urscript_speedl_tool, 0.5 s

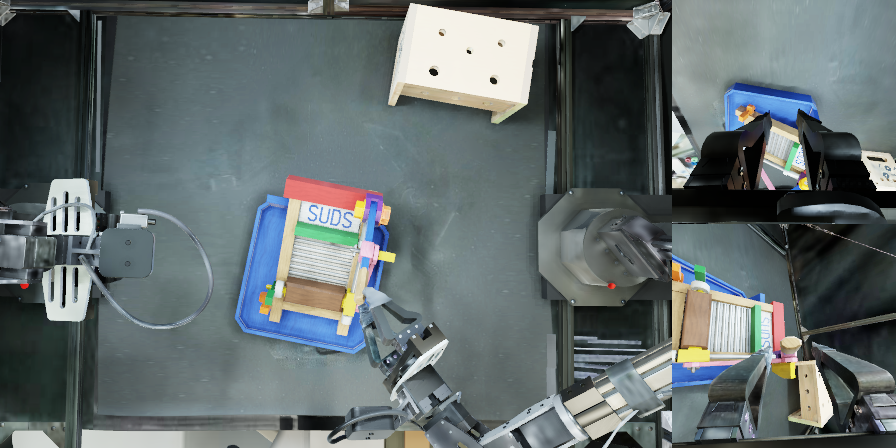R 54 618 -71, -58 40 71, 12 -82 56, 40. L -252 611 0, 26 97 0, 0 0 100, 22. Camera 859, 2 100 5, 100 -2 0

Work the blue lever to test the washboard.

speedl(in_tool([0.000, 0.000, 0.024, 0.00, 0.00, 0.00]), a=5) # right
rq_move(91) # right
speedl(in_tool([0.000, 0.000, 0.000, 0.00, 0.00, 0.00]), a=5) # left
rq_move(159) # left
